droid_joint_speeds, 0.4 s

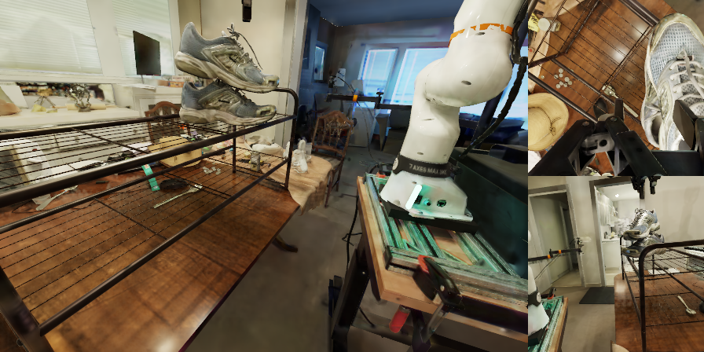R joints 2 -8 5 -101 -6 95 -18, 519 41 586, 3 -11 -99, -41 91 -11, 52. Camera 257 665 437, 26 -87 -41, -95 -31 7

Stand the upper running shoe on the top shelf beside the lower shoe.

[0.05, 0.10, 0.05, 0.11, 0.04, 0.06, -0.07, 0.42]
